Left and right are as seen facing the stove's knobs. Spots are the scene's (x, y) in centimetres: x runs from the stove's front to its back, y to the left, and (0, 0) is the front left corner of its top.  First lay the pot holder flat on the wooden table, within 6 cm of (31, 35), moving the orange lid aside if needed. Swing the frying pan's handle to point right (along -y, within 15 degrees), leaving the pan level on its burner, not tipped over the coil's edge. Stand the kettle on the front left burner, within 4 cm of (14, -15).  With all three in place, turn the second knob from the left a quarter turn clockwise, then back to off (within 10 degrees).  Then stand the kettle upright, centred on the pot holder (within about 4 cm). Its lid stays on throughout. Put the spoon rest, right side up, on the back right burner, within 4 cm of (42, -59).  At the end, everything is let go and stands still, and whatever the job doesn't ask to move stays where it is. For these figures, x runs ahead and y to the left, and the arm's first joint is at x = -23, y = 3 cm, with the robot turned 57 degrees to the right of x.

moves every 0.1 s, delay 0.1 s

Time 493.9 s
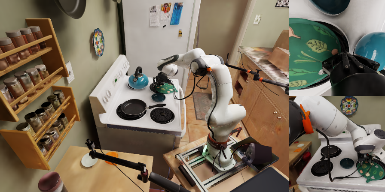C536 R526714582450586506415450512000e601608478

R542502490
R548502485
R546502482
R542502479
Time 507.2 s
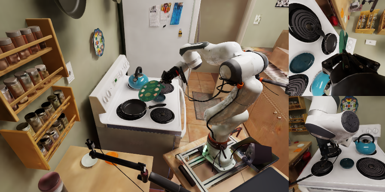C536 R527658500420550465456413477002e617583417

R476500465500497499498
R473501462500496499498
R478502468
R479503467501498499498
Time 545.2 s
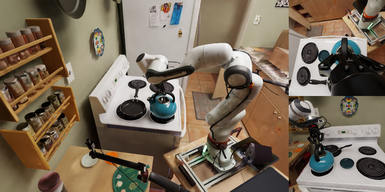C536 R541666483550585520494526404029e611584417

R496501491499499498490
R492498492
R490497494
R488496495
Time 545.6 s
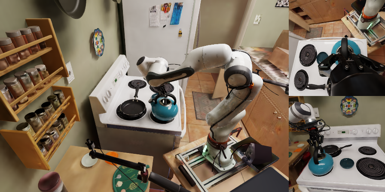C536 R543670482551584519492526404029e611584417

R488497495499497500490
R488500495499497500490
R488503495499497500490
R488504495499497500490
R488504495499497500490
R488504495499497500490
R488504495499497500529
R488504495499497500529
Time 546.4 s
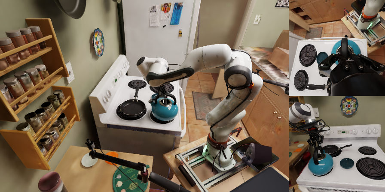C536 R543670482551584519493526404029e611584417

R488504495499497500529
R492503496499498500522
R495500500499499499512
R498498503
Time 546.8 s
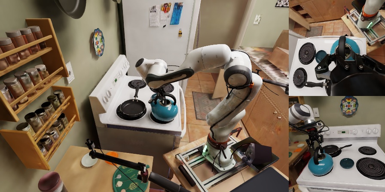C536 R540671480550584520494526404057e611584417

R499497504
R499497502
R500496501
R502496500
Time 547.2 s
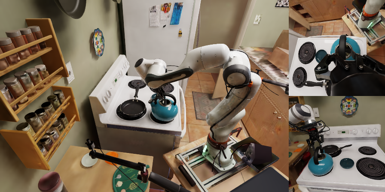C536 R539672481550584520495526404059e610584419

R503497500
R504498500
R503499500
R503499500
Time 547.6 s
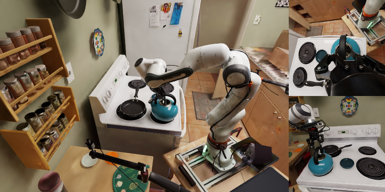C536 R539671481551584520495526404059e610584419

hold
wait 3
R497495499498498504500
R494491498496497508500
R489484495493495514500
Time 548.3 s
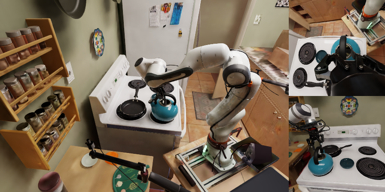C536 R540670481551584519494525403059e611584419

R484479492490494520500
R480476491489492524500
R478475492490491526500
R474481495490491526500
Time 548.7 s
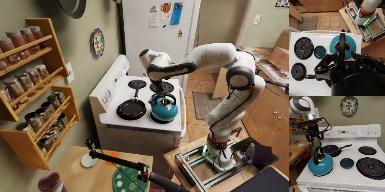C536 R534663480532594510495512401059e615584414

R470489497490491526500
R468497499489491526500
R466501501489491526500
R466502502489491526500
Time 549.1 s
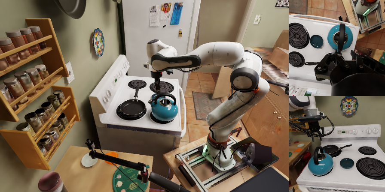C536 R525658480508600500501500400059e619584411

R466501502489491526500
R465500502489492526494
R464500502490492525494
R462501503490493526495
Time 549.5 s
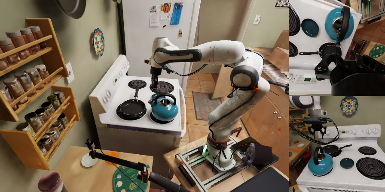C536 R516656481484598488509489401052e620583414

R460502503490493526500
R457503504492495527500
R454504506493496527500
R451506506495499527500
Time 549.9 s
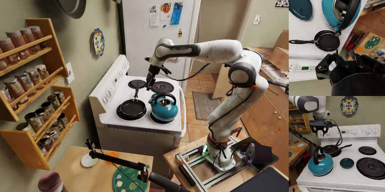C536 R504655482461589476519482403052e620583418

R450508506497501526500
R462508505499502520500
R463510505500504518495
R461510506501505519495
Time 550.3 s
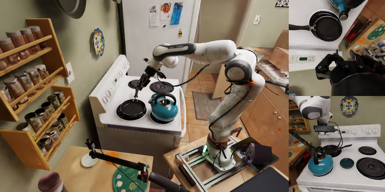C536 R490656482442577472522482404051e617583423

R465510506502506517500
R463513507503507517500
R460515508504509517500
R464515507504509515500
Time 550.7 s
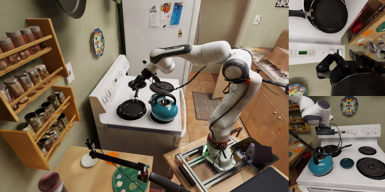C536 R478656483427564476520486403047e614583427

R463518506505511514500
R462518507506512514500
R465516508506512512500
R467515509506511511500
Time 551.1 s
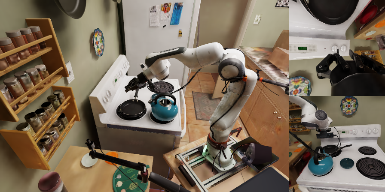C536 R466659483416552485512492401047e609584430

R470514510506510509500
R474513511505510507500
R478513510505509505500
R482513509504508504500
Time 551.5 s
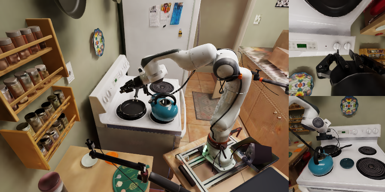C536 R458661484410543493505495400047e603586434

R488512508504506502500
R492512507503505501500
R493512507503505500500
R493512506503506500500
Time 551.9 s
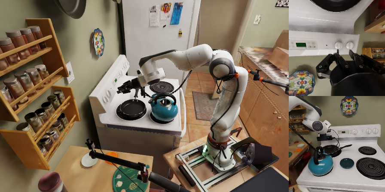C536 R454661485408539496503497400047e600587436

R493512505503506500500
R493513504503506500500
R496513503503505498500
R499513503503504497500
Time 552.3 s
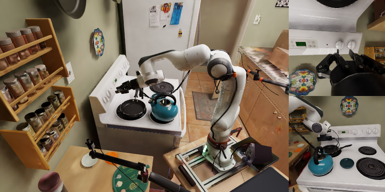C536 R451662486406535500500498400047e598588438

R501512503502503497500
R502511503502503497500
R503512503502503497500
R504512502502503496500
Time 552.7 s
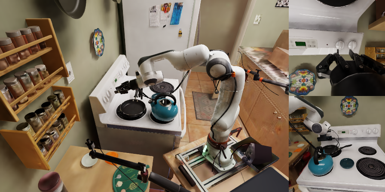C536 R451662486406535501499499400047e597588439

R503510501501502497500
R502506500
R501503501
hold
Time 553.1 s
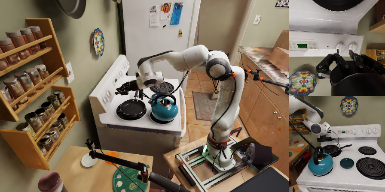C536 R451665486407537502497499400047e597589439

hold
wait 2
R490502501
R483504503
R482505502
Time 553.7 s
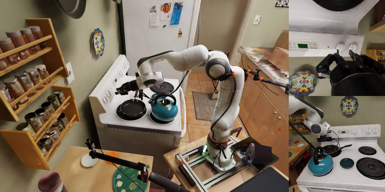C536 R451665487407537503497500400047e596589439

R480507503
R481507503
R482506503
R484505502
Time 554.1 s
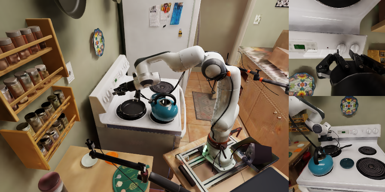C536 R445667487407537502497499400047e592591442

R487503502
R488503502
R489502501
R489503501
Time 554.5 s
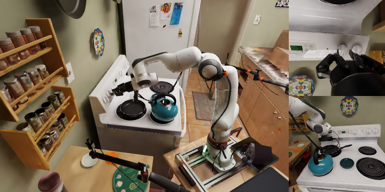C536 R442668488407537503497499400047e589593444

R490503501
R493502501
R496501501
R498500501501500500460
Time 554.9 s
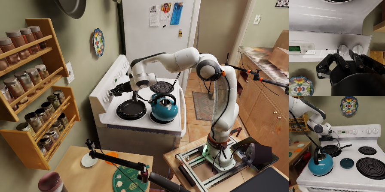C536 R440669488407537502497499400047e587594445

R499499500501500500460
R499499500500500500460
R499500500500500500466
R500500500500500500476
